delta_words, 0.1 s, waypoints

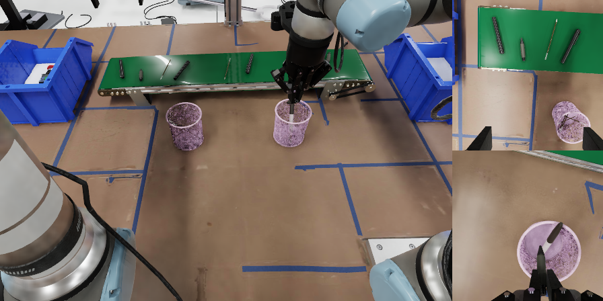R 142 458 522, -3 100 8, 96 0 28, 10. L -236 298 640, 0 100 0, 100 0 7, 89. Camera 614, -2 78 63, 100 3 0

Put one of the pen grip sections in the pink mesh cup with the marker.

R right 1 down 14 away 1 tipnear 3 tipright 1 close 10
